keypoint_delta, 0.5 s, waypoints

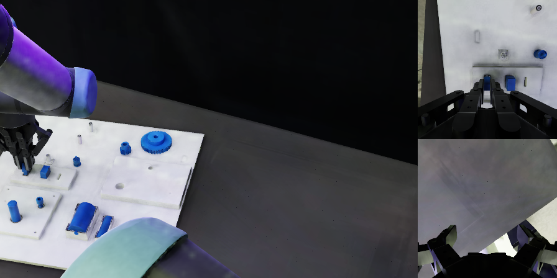R 316 601 571, -1 100 -1, 47 0 -88, 85. L -349 864 937, -1 100 1, 98 1 -19, 9. Camera 911, 0 66 76, 100 0 0

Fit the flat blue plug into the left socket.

R500500500 L500510500491499500508500497
